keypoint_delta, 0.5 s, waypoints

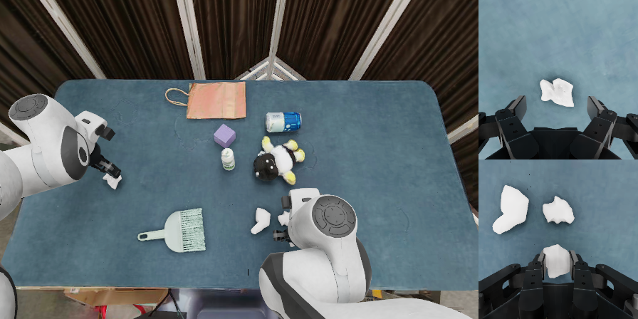R 147 769 88, -1 100 2, 100 1 7, 27. L -397 771 283, -1 100 -1, 89 0 -45, 75. Camera 849, 0 93 38, 100 0 0

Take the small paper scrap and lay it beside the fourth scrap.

R500505505530500499475500494 L499500500497499503505499499
